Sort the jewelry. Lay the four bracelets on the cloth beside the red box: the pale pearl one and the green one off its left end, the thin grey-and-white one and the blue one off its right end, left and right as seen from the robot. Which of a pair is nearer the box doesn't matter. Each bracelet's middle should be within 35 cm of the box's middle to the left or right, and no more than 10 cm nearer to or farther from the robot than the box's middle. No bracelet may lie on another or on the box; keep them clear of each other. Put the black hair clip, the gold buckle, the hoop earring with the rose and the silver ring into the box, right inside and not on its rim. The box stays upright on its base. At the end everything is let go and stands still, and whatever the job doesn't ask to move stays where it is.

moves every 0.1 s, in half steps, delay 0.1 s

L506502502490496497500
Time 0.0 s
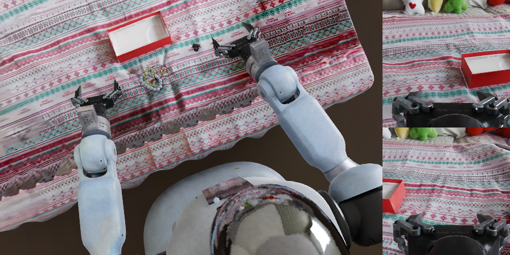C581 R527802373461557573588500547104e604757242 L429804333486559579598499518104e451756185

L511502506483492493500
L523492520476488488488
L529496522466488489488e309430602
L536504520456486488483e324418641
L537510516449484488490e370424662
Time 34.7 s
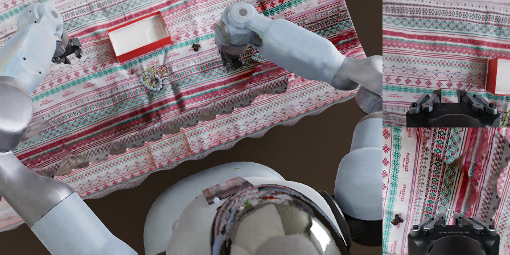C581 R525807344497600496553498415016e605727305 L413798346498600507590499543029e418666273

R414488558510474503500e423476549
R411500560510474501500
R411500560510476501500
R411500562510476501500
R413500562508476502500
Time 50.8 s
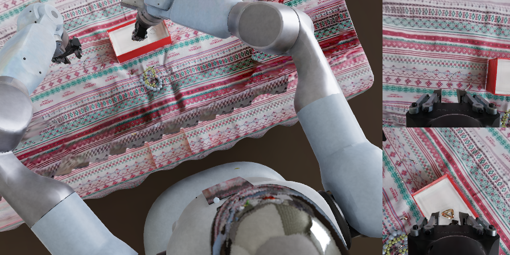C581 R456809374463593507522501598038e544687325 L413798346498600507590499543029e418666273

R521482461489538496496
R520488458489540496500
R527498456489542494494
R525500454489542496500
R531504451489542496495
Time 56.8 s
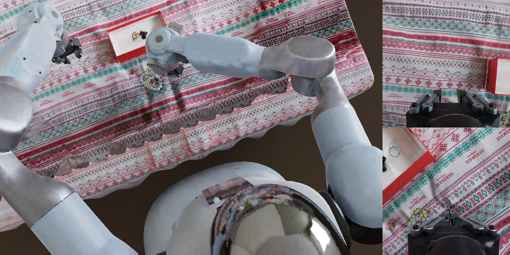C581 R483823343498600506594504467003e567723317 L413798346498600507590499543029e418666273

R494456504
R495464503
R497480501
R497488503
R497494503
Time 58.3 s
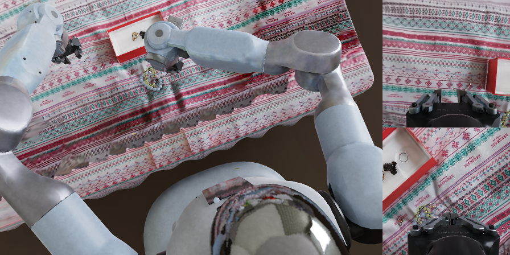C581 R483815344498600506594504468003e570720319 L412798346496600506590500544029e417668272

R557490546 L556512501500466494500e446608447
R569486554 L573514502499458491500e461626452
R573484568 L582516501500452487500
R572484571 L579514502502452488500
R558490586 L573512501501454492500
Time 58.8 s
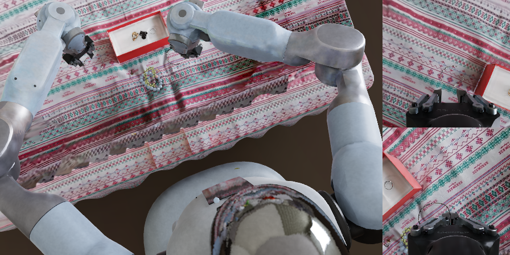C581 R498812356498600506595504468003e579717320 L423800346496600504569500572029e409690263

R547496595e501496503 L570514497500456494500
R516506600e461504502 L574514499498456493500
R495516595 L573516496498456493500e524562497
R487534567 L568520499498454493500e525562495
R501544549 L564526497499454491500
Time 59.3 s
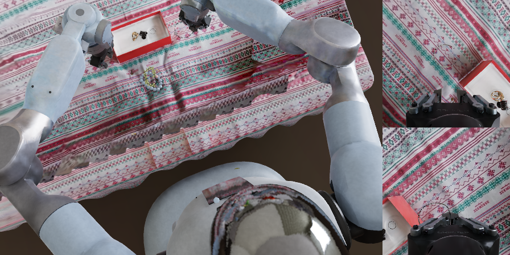C581 R502813377497600506595505469003e575715321 L439803346499600502533498594029e413705262

R510546520 L555530499500454494500
R511540506 L545532498499454496500e532562491
R507528498 L539534496497460495500e537568489
R506518496 L540538494496462492500
R503510497500500500516 L520530496497470495500
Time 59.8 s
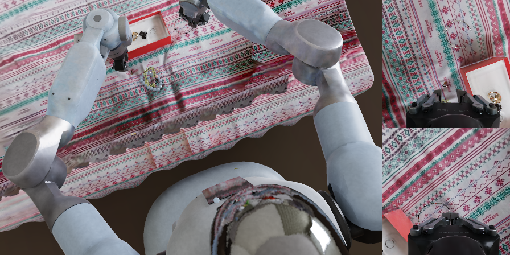C581 R502820382497600506594505467003e567716321 L450810346502600502498498600029e420717261

R503508499500500500516 L513522500499480497500e525538489
R504506499501500498513 L504512499500490500500e518530491
R504506499501500498505 L511506497
R503506497
R503504499
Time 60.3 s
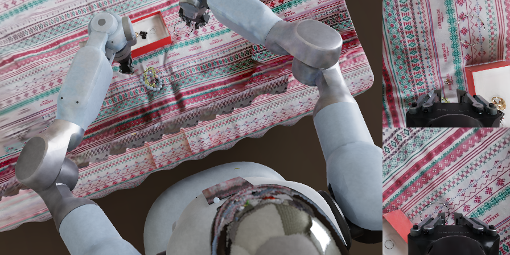C581 R502821382497600507594505467017e567717321 L453814345503600501482499598029e424724260

hold
hold
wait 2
R500482500 L496518499
R500462500 L491536495
R499430502499500502507 L492546491498500499495
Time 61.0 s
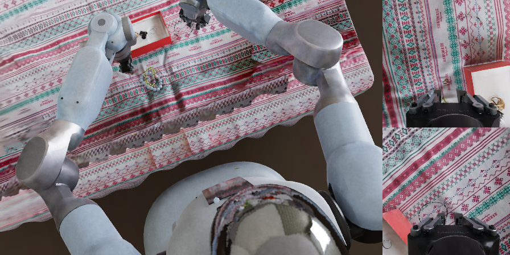C581 R503820381498600506594503467018e568716321 L453816346503600502482498598029e425724260

R494410504499500502507 L494542494498500499495e523530493
R492410506501498503509 L499534497e525530493
R489420503501498503506e521486507 L506532496
R496442501502500501505e514494502 L503522499
R494458500 L501514498
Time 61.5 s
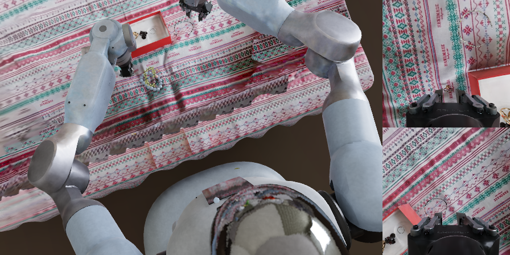C581 R503801382498600506594504467028e574711323 L452824345503600502482499598025e429729259

R498478499 L499506497
R497488503 L499504497
R499494502
R499494502
R499496502
R499496502
R500496500
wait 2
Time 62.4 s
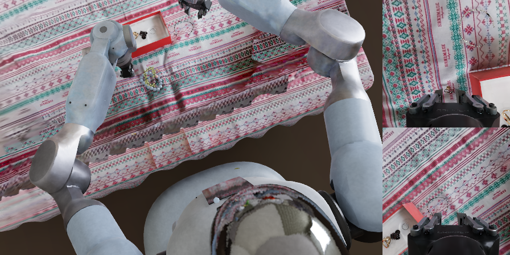C581 R503798381498600507594504467029e575711324 L452825345503600502482499598025e429730259

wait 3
L500502500
L500502500500500500475
L503502499500500500475
L502500501500500500484
L502500501500500500485
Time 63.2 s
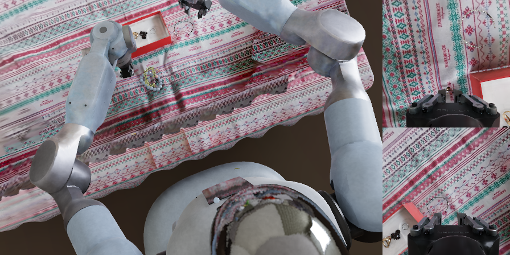C581 R503797381498600507594504467029e575711324 L452826345503600501482499598015e429729258

L502500501500500500485
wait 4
L500484500500502500506
L500468500
L499440504502514501500
L498422506503526503500
L496412520504538506500
L494410532504546506500
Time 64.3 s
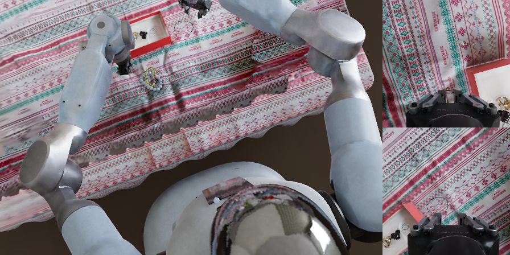C581 R503797381498600507594504467029e575711324 L452814345503600501495499600016e426725260

L486434563504544506500
L479460586504542506500
L476492595504538508500
L469508595502534507500
L475532559500530506500
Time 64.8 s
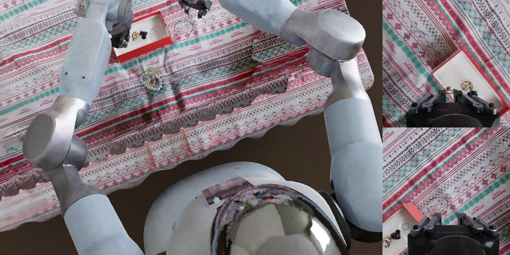C581 R503797381498600507594504467029e575711324 L450804363500600505535495594016e432716272

L475546526500526506500
L481548500499516504500
L490538497499506502500
L492524498
L495514496
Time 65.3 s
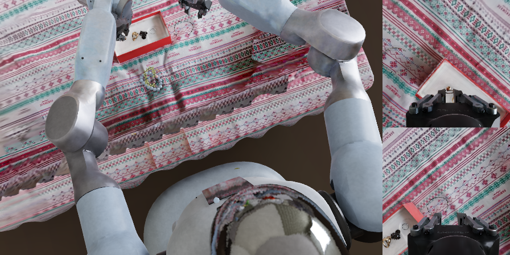C581 R503797381498600507594504467029e575711324 L448813369498600506550496587016e442713279

L497506497499500502514
L497504497499500502512
L498502499500500500509
hold
hold
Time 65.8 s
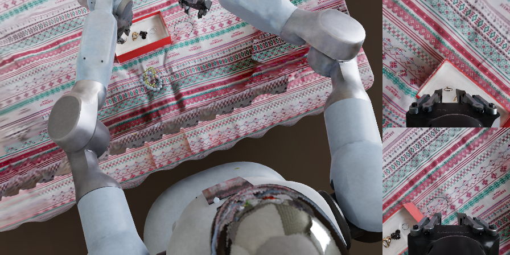C581 R503797381498600507594504467029e575711324 L447814369498600506550496587027e442714279

hold
L500478494
L503456490
L518452478502518501500
L531458468502536501500
L539478445499544502496
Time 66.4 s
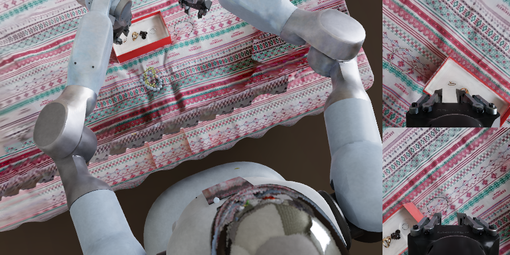C581 R503797381498600507594504467029e575711324 L448807365497600506556497583027e435714275

L544492434499546502500
L547502427499550502494
L547504425499550502500e448486466
L544512430499548502495e455476475
L535514436499548504500
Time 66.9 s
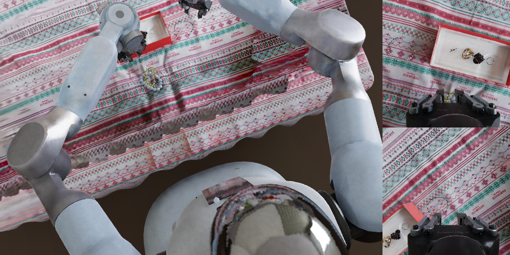C581 R503797381498600507594504467029e575711324 L458807348498600506584498554021e422714265

L527522450499544502500
L525530462499540502500
L513530473499528502500e489472507
L511524480500520500500e491464514
L493506496501510504500
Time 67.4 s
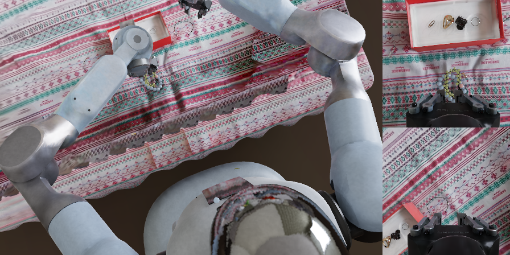C581 R503797381498600507594504467029e575711324 L464813338500600506597499523018e418711263

L494500498
hold
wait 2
L501516504500500500495
L500534506500500500495
L499546504
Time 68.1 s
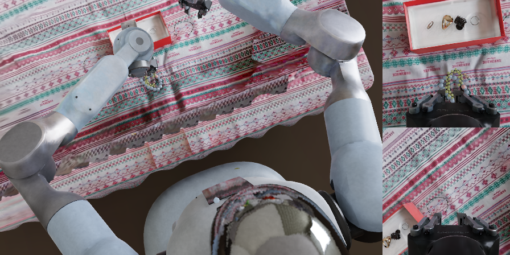C581 R503797381498600507594504467029e575711324 L464815339498600507598500520016e418709265

L497546501e517492520
L497538501e514482523
L488526505
L491516503
L496512501
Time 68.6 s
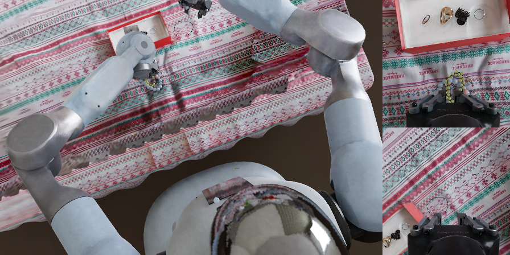C581 R503797381498600507594504467029e575711324 L464824340498600506598500520014e421708268

L499512497e504482514
L499512497e505476516
L496508501
L496508499
L496508499
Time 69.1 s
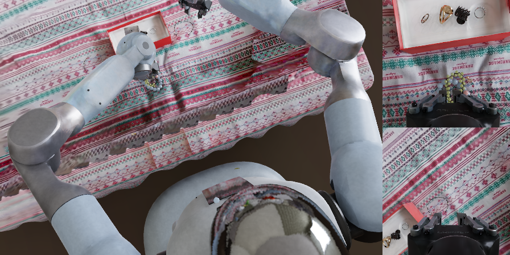C581 R503797381498600507594504467029e575711324 L464825340498600506598500520012e422706270

L496508499
L496508499
L496508499
L496508499
L496508499
L494508500500498500487
L491508501500498500487
L492506499500500500493
L494504500e503490505
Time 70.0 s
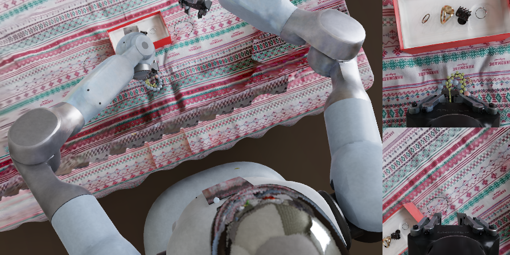C581 R503797381498600507594504467029e575711324 L464825340499600506598500520005e422706270

L494504500e502492507
L494504500
L494504500
L494504500
L494504500
L494504500
L494504500
L494504500
L494504500
L494504500
L494492500
L494482500
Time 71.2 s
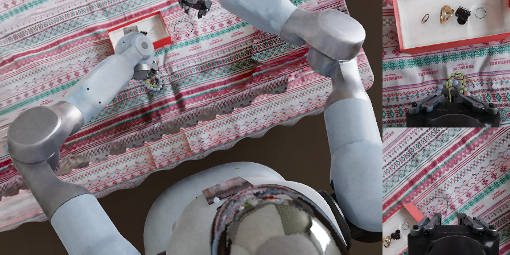C581 R503797381498600507594504467029e575711324 L463825340499600506598500520005e422704271

L497460501
L501446503e486458504
L502432507e482450503
L498424506
L499428502
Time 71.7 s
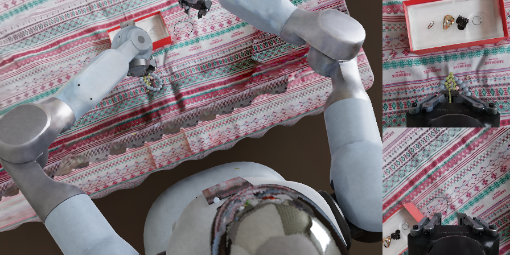C581 R503797381498600507594504467029e575711324 L463814339499600506598500521005e419697271

L504432506
L503450503
L503462503
L502482501
L501492503
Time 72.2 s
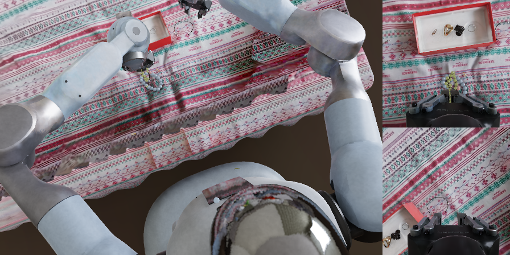C581 R503797381498600507594504467029e575711324 L463802339498600506598500520005e415690270

hold
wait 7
L477500499
L455500496
L422500496501498503496
L404500496
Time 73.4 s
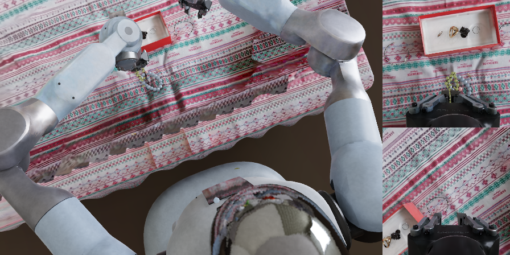C581 R503797381498600507594504467029e575711324 L457801339499600507598500520005e413688267

L393502499501498503496
L392502503504498501496
L393502507
L382500513503498505496
L376496521501498509496
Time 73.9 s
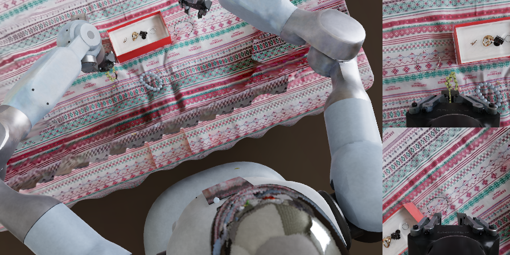C581 R503797381498600507594504467029e575711324 L434801340500600509598498520005e408679263

L380500520502498507496e542430541
L378496528502500507496
L371498528502498507496
L389514519502498507496
L405528509502498507496
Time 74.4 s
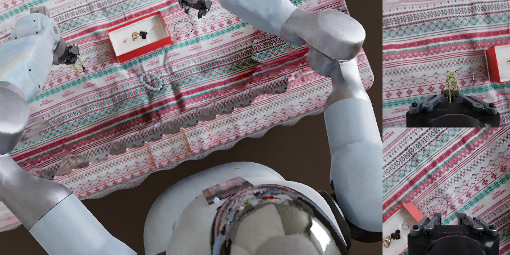C581 R503797381498600507594504467029e575711324 L409801346499599511598499520005e417667272

R489504482500492500500 L436546496
R478508464500484500500 L452552493e516546516
R459516430499470497500 L461552492e516546516
R446520407499462497500 L457548490
R433522390501454498500 L457546490
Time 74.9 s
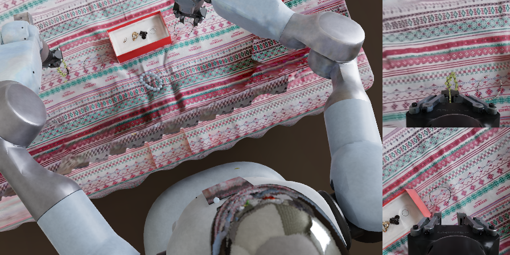C581 R498799373498600506598503481029e575712323 L395812345498599512598500521005e420676275

R432524386501452498500 L460548493
R432526384500454500495e475502500 L466540495
R433528388500456500495e468496502 L471534493
R449532412501460498495 L484520499
R456536429501466498500 L492514498
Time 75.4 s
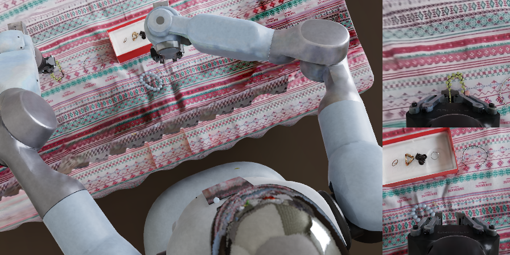C581 R482805346496600506598502520026e570714322 L388821344498599512598500521005e421687275

R476536452501476498500 L496508499499502502516
R484532465499482497500e477484505 L496508499499502502516e513504511
R494518486501490498500e486478510 L498508499499500502513e513502511
R499504502 L504508499
L506508500
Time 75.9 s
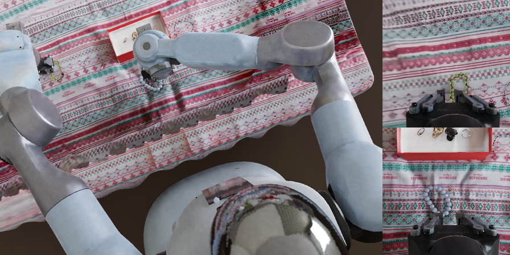C581 R476812337497600505593501536024e564713322 L386821344496599511598501522018e423688276

L507508498
L507508498
L507508498
L507508498
L507508498
R498518506 L507490498
R499538510 L507470498
R502548507 L500436500500502500507
R505546504 L497416503502500501506
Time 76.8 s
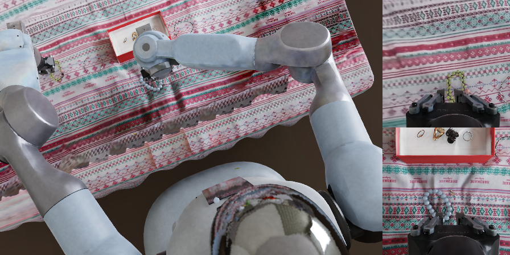C581 R475816339496600506593501536024e563714321 L388817343497599511598501521020e422683276

R502538501e486500498 L497416501502500501507
R503534499e487498500 L500426500
R501520503 L499446497
R501512504 L499462497
R502508501498502499476 L499484496e514480509
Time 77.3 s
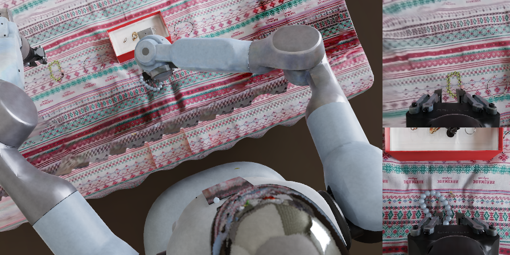C581 R476823339497600506593501536024e560715320 L387800344497599512598500521027e419667274

R503506497498500499476 L499496497e515492511
R501504496498500499485 L496500499
R501502496500500500493
R501502496500500500493
R501502496498500499493
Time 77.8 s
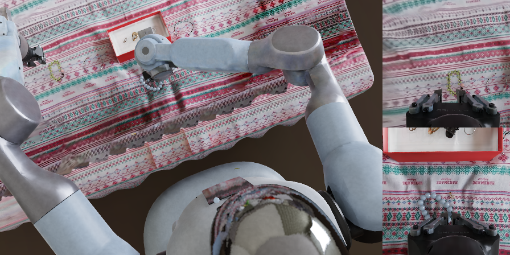C581 R476824340497600506593501536008e560715320 L387798343497599511598501521027e421664275

hold
hold
hold
hold
R501488498
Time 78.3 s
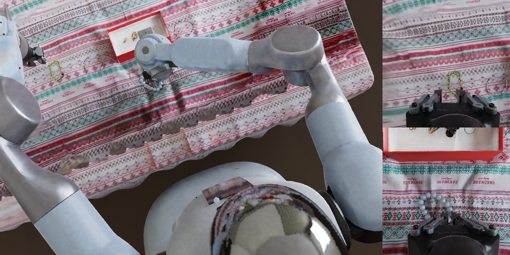C581 R476824339497600505593501536008e560715320 L387798344497599512598501521027e421664275

R501476498
R497450501
R496430505
R494416506503500503493
R492412504
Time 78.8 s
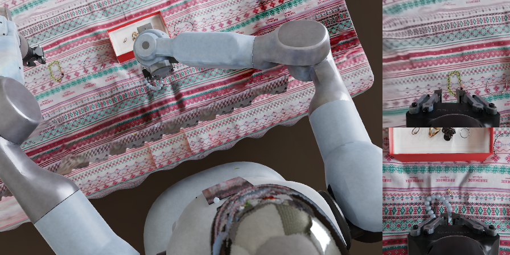C581 R477814339498600505594500535008e563712322 L387798344497599512598501521027e421664275

R510424520
R529436539503498503493
R558464563
R563484571504500501493e555468511
R568496577e551470510
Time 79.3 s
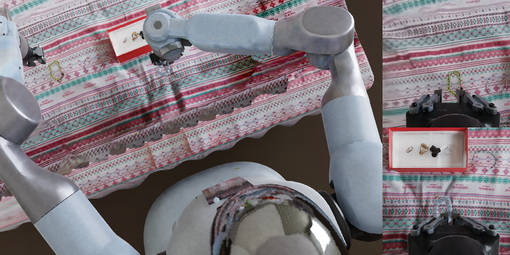C581 R485801347496600506593501536008e572704326 L387798344497599512598501521027e421664275

R568496581
R565496584504502501493
R562496587
R560496589
R556496594504500501493
